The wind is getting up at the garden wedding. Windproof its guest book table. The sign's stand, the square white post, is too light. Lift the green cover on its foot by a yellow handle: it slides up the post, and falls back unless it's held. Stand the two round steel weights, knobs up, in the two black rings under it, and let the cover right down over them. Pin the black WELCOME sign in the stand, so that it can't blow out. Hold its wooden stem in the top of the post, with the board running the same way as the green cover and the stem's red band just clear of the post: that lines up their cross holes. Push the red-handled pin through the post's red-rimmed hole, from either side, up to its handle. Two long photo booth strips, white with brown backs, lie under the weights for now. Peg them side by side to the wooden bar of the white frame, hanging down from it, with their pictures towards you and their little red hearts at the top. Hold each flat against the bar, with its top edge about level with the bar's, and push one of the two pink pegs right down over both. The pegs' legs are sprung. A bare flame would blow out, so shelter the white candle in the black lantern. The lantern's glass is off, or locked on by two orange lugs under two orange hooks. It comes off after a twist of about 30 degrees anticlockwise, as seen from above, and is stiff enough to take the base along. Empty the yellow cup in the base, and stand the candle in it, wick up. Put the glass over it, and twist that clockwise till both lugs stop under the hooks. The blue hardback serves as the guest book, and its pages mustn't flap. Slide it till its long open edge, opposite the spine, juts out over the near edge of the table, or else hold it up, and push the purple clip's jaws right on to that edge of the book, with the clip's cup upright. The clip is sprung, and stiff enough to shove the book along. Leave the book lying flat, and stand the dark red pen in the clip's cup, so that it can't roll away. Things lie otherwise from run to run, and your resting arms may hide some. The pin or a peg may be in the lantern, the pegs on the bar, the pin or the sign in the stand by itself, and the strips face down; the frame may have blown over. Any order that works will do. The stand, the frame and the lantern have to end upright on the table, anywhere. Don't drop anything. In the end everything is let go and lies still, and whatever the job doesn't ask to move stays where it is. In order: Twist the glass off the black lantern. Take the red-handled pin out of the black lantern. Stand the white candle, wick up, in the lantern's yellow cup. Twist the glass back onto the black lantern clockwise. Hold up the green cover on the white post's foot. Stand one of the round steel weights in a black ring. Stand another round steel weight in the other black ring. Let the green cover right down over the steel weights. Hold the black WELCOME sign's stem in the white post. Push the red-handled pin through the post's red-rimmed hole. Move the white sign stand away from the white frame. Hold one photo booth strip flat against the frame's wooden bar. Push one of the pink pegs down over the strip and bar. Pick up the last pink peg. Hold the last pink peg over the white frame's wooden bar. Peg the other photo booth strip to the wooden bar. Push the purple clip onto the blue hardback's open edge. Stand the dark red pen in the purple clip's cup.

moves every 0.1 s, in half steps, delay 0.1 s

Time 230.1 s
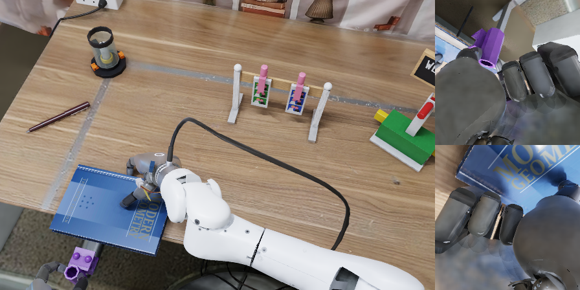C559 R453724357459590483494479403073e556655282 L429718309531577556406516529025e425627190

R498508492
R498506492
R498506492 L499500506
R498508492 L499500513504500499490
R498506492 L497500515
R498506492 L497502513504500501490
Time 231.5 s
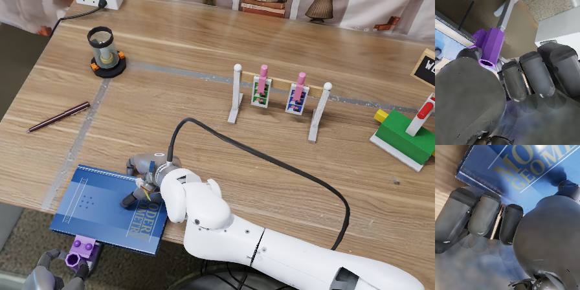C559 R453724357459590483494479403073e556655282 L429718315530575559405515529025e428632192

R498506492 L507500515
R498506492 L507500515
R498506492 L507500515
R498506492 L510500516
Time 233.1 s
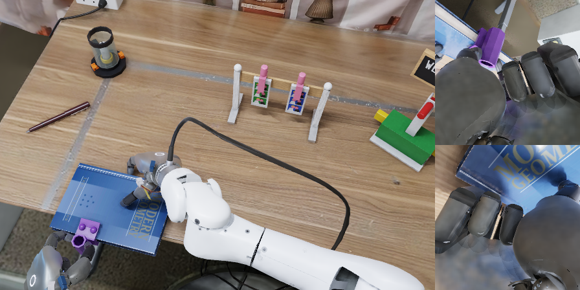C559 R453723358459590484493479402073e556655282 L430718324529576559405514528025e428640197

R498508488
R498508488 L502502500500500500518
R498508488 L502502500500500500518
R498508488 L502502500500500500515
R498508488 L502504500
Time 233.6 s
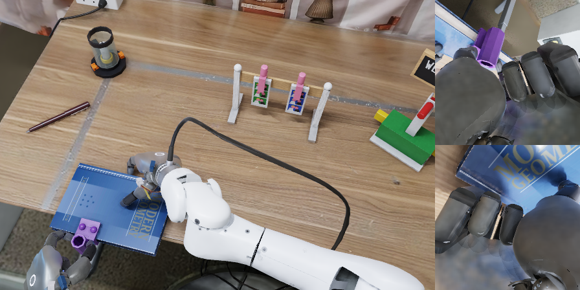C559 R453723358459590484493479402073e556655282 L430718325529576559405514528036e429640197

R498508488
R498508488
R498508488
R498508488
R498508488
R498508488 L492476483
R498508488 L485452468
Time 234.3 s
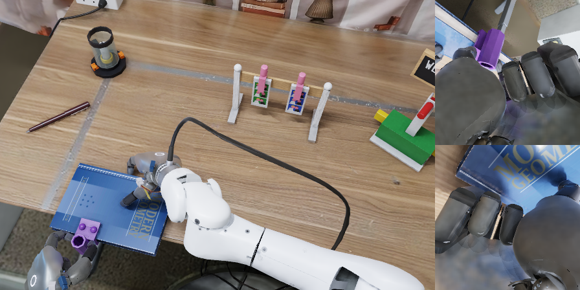C559 R453723358459590484493479402073e556655282 L430719325529576559405514528037e429640197

R498508488 L478454484506510509500
R498508488 L477466507511518516500
R498484492 L478486533508522521500
R499458494 L483500546504522522500
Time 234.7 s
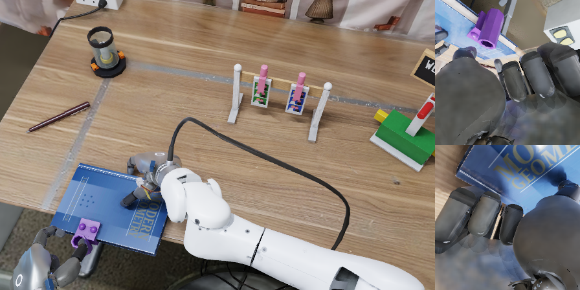C559 R454723357459590483493478403073e557655282 L427710324529574560407506537037e424633195

R504442501504504511500 L488500560504522522500
R511438506508512521500 L488500562502520522500
R535462499506516521500 L488500562499520523500
R539472492506514521500 L486500562497518523500
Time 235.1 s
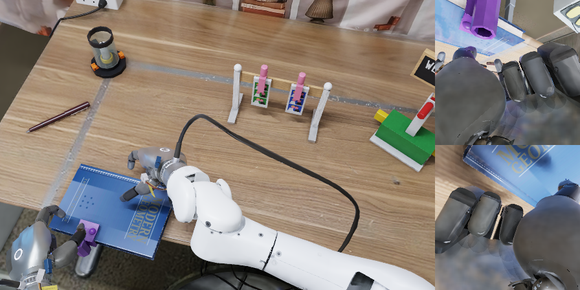C559 R456714357451586487491480402073e563657279 L425711334527578557414492551037e415636203

R541474491506512521500 L484498562497518525500
R539472492506512521500 L484498562495518524500
R540468494506514521500 L484498562491516524500
R539470492506514521500 L482494563491514524500
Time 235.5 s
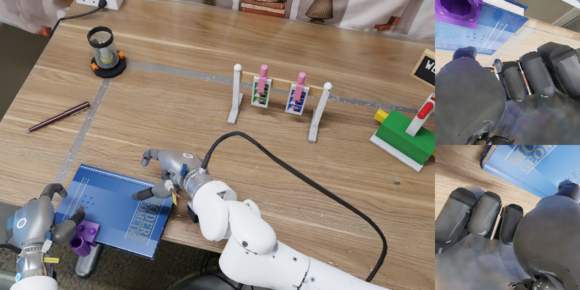C559 R464709355439579496485483403073e573664270 L423712345520584550424482562037e407638214

R524482495503508514500 L484492562490512522500
R510494498 L484494562490512522500
R503494504 L485492564490510520500
R503496505 L484494562488508521500
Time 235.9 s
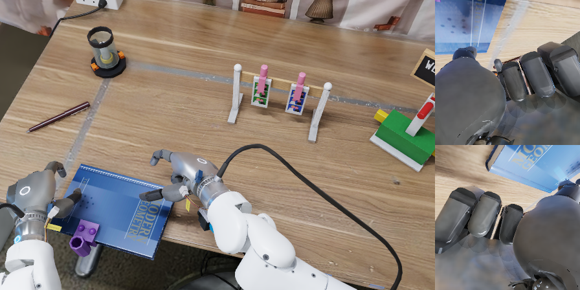C559 R468706354433574500482483403073e577667263 L419712357510591541433476570037e400638228

R501498506 L484492562488508521500
R501498506 L486492562488508519500
L484494562487506517500
L485492564487506517500
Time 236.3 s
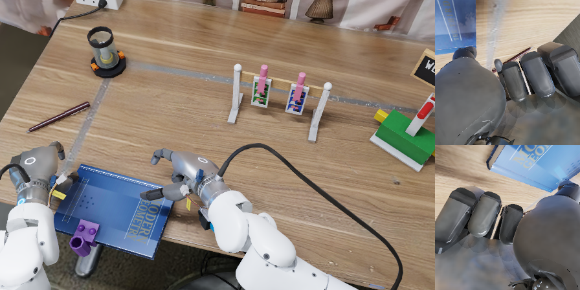C559 R468706354433574500482483403073e577667263 L416713368500595530439476576037e395636244

L485492564489506517500
L485490564489504517500
L482492563489502515500
L485488566488502513500
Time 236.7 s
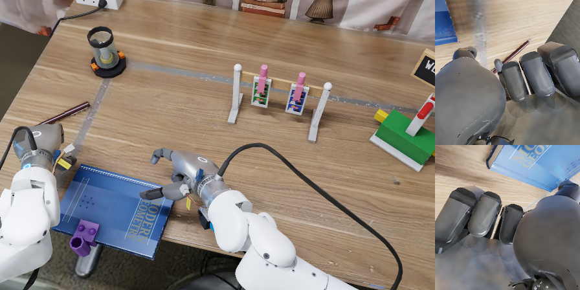C559 R468706354433574500482483403073e577667263 L413713379490597520444478580037e394633259

L485488566488502513500
L485486566490502512500
L485488566489500508500
L487488566489500506500
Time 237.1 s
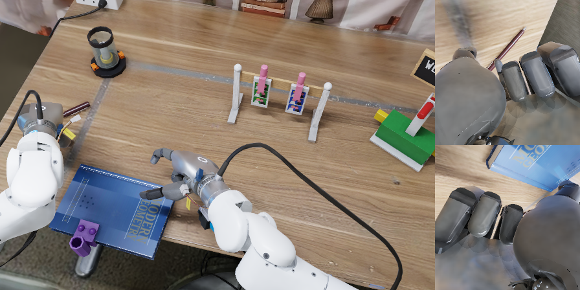C559 R468706354433574500482483403073e577667263 L410713390482598511447481583037e395632273

L489484568489500506500e525516552
L491484565489498506500e529518553
L495484564491496504500
L497482564491498504500
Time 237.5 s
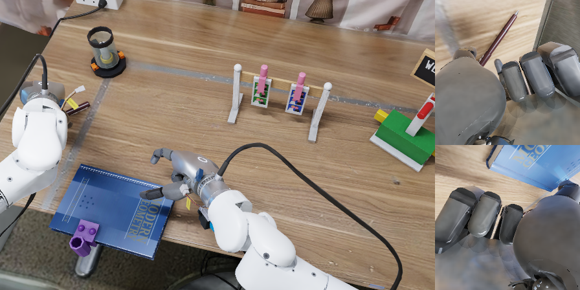C559 R468706354433574500482484403073e577667263 L407711401477597501447487584037e400634283

L499486545
L497500533496498501500
L495518526492498502500
L498516521494500499500
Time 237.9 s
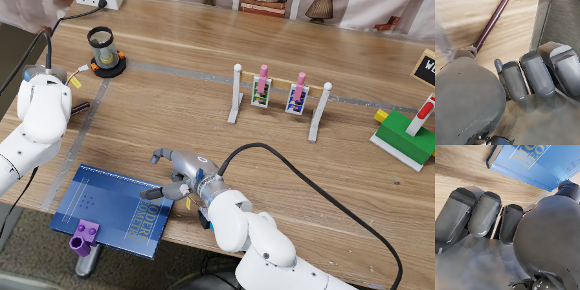C559 R468706354433574500482484403073e577667263 L406711409475597496447490584037e405635291

L497514513
L495516505
L498520498
L500516498
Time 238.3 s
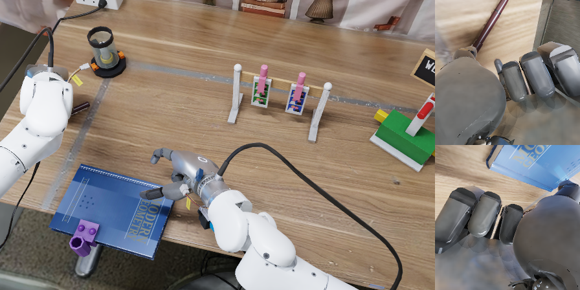C559 R468706354433574500482484403073e577667263 L406714412476597494447492584037e407637294

L498516498
L498518498
L497518496
L500510498
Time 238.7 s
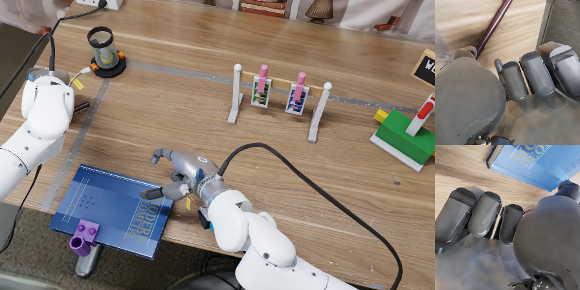C559 R468706354433574500482484403073e577667263 L405717412476597494447492584037e408638294

L500506498
hold
hold
hold
